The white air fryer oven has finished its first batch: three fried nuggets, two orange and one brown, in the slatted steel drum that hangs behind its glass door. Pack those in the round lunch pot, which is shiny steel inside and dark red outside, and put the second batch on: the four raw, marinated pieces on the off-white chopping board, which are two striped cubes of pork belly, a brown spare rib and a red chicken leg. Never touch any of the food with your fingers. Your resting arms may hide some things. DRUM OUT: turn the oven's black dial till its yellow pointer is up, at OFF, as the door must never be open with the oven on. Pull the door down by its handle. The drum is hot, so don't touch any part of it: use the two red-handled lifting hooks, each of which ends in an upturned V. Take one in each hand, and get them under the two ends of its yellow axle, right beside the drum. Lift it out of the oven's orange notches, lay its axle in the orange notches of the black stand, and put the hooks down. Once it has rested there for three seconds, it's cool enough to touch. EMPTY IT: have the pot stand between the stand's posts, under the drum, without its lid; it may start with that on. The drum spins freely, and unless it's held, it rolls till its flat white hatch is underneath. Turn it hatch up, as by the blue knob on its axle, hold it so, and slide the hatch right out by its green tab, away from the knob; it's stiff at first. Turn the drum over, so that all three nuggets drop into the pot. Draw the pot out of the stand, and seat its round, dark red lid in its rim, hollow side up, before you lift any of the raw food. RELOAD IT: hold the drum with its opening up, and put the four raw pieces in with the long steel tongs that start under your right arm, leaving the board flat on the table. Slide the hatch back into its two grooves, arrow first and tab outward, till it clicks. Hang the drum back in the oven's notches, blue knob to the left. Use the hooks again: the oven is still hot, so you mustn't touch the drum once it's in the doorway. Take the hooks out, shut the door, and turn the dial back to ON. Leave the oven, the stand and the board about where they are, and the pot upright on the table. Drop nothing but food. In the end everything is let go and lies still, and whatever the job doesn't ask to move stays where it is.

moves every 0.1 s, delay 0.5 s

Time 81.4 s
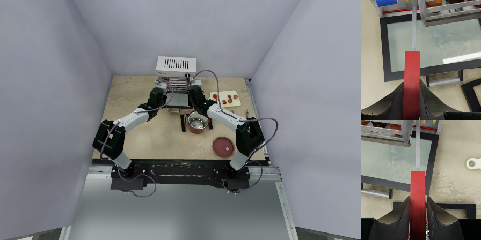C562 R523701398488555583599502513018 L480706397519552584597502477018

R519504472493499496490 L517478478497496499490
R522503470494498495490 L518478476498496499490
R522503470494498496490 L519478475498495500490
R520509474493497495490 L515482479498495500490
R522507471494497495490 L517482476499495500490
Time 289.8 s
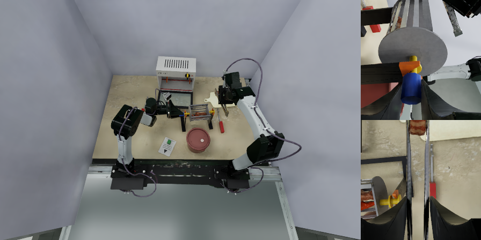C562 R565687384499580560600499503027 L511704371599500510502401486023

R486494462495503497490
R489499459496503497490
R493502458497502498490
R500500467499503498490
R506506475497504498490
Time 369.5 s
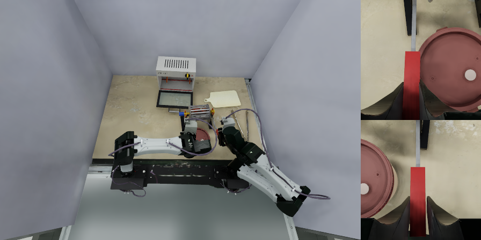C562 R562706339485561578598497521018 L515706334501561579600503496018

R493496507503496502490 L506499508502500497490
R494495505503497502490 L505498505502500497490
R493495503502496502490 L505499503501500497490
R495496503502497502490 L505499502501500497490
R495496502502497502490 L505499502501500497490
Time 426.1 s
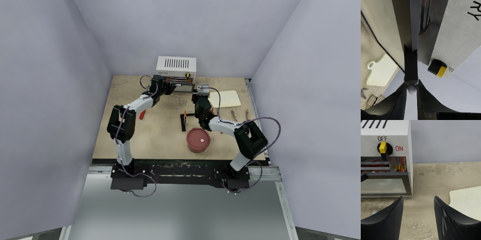C562 R535685404507499600600499493038 L499696424539547580503413549014

L500496511
L499497510
L500497509502501500490
L500497510
L500497511
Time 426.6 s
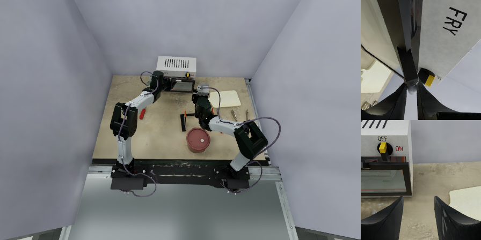C562 R535685404507499600600499493038 L499693431539543582503411545014

L499498509502501500490
L499499506
L499499502
L499499502
L499499502
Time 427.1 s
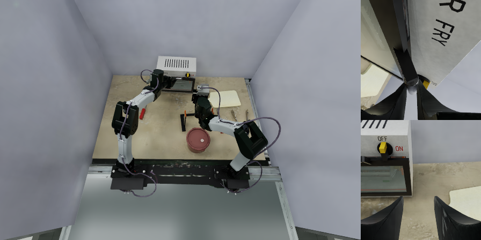C562 R535685404507499600600499493038 L500693434539541583503410543014

L499499502
L499499502
L499499502
L499499502
L499499502
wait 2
R489504509500500499500 L499499501501501500521
R478507518 L499499501501501500521
R472511523499499498500 L499499501501500500520
R468521527498500496500 L496495491
R466525526497500494500 L494490481
R467522524498500495500 L492489476
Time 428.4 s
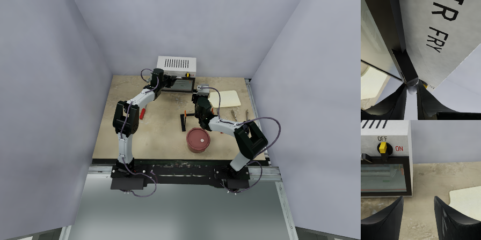C562 R535685404507499600600499493038 L500692436539540583503410543014

R473521529498500494500 L486486467
R480520534498500494500 L482476463
R488519528497500494500 L483476467
R494520528496500494500 L478480466501501500513
R500521526495500493500 L475486466500501500513
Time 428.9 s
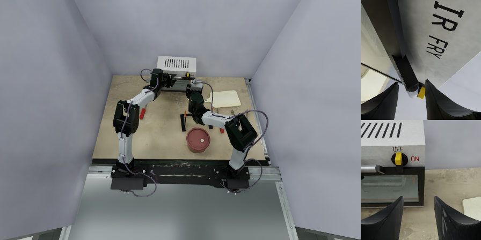C562 R525685414507497600600500493038 L499694436539540583503409542034

R500519528496499494500 L473495464499501501510
R499521520496499494500 L480494471
R498524511495498493500 L484492474500502500513
R496523504495498493500 L488493476500502500512
R496521503495498494500 L487497475499502500509
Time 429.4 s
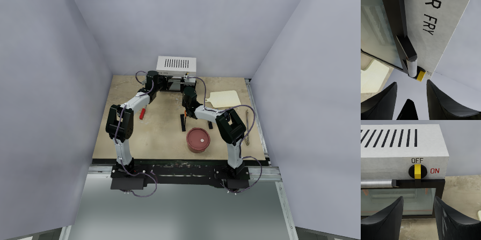C562 R518686425507495600600500493038 L492689428538539584503409541043

R496520503496498494500 L487497476
R497519503496499494500 L490496478
R497519503496499495500 L492496479
R497519503496499495500 L492496480
R497519503496499495500 L492497480
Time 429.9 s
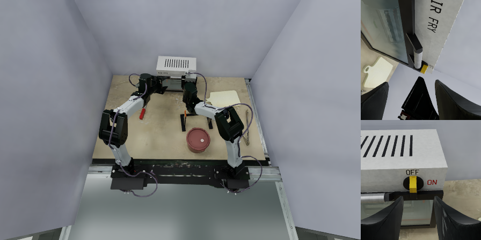C562 R520686430508496600600500492038 L484688422538540583503409542060

R497519502496499495500 L492497480
R497519502497499495500 L494497482
R497519503497499495500 L497498483
R498519503497499495500 L499498485
R497519503497499495500 L499499485
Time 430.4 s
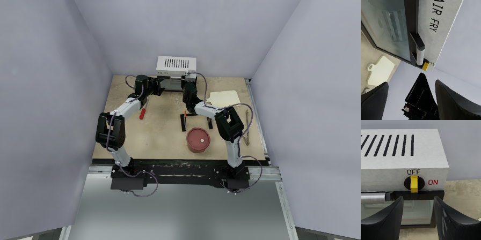C562 R519686431508496600600499492038 L480687418538540583503409542060

R497519503497499495500 L499499486
R497519502497499495500 L499499486
R497519503497499495500 L499499486
R497519503497499495500 L499499486
R497519503497499495500 L499499486
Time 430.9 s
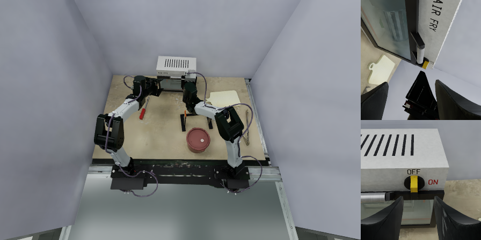C562 R519686431508496600600499492038 L479687417538540583503409542060

R497519503497499495500 L499498488
R497519503497499495500 L500499491
R498517502497499496500 L500501491
R498510501498499498500 L500501492
L500502492
L500501492
L500502491
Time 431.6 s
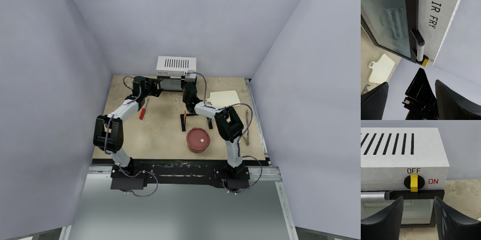C562 R519687431507497600600498493038 L478686416539539583503409541060

L500501492
L500502492
L500501492
L500501492
L500501492
L500501492
R500498500 L500501492
R501498500 L500501492
R501498500 L500501494
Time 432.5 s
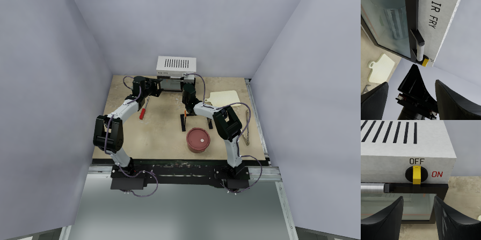C562 R519691431506499600600495494038 L478686416539539583503409541060

R500497500 L500503496
R500498499 L500505497
R500498499 L501505498
R501497500 L501504498
R501497500 L501504498
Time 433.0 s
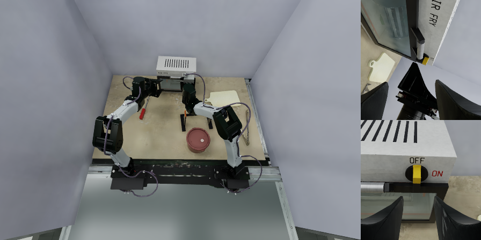C562 R519691431506500600600495494038 L478686415539539583503409541060

R501498500 L501504498
R500497504 L501504498
R500497508 L501504498
R499497510 L501504498
R499501511 L500503498
R500507511 L501503499
R501511509 L501502499
R501510509
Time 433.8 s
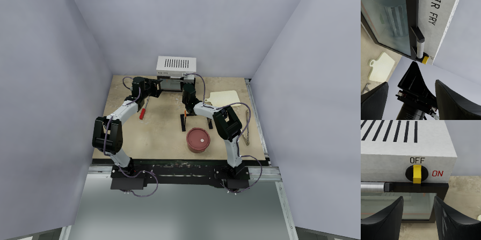C562 R518691431506499600600495494038 L478686414539539583503409541060

R501508509
R500506508
R500506506
R500507504
R500507502
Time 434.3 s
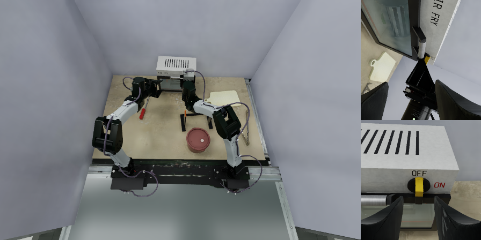C562 R518689435506498600600496494038 L478686414539540583503409542060

R500507502
R500506502
R500506502
R500506502
R500506502
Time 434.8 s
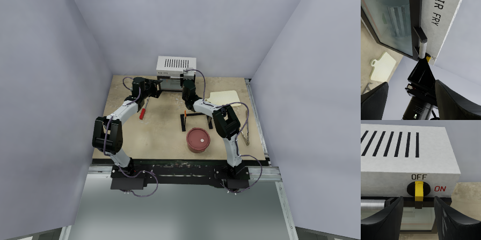C562 R518689436506498600600495494038 L478687414539540583503409542060

R500506502
R501505502
R501504501
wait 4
R500500500501500500462
R500500500501500500462
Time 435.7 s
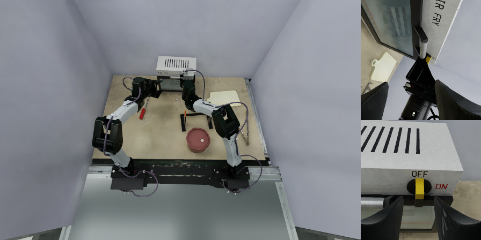C562 R518691437506499600600495494038 L478687414539540583504410542060

R500500500501500500476
R500500500500500499490
R500500500500500499490
R500500500501500499490
R500500500501499513490
R500500500502499527490
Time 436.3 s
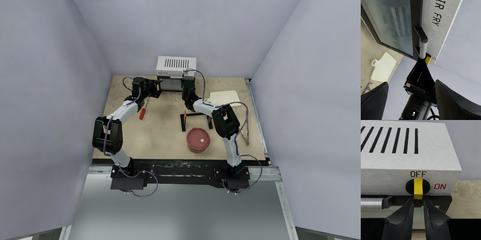C562 R518691437507499600600495493011 L478687414539540583504410542060

R501500500502499539490
R501500500503497547490
R500500500503497551490
R500500500504496553490
R501501500504496554490
R500500500504496555490
R500501500503496555490
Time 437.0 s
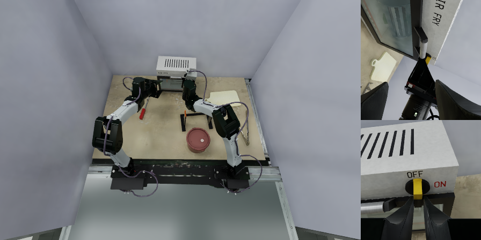C562 R519691437509500600599515491011 L478687414539540583504410542060

R500501500503496554490
R500501500503495554490
R500501500503495554490
R500501500504495554490
R500501500504496554490
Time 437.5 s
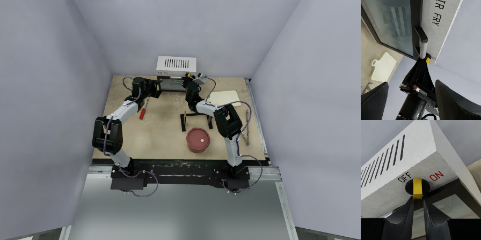C562 R519691437510499600574567493011 L478687414539540583504410542060

R499501500504497540490
R500500500503497527490
R500500500502497515490
R499500500502497508490
R500500500502497507490
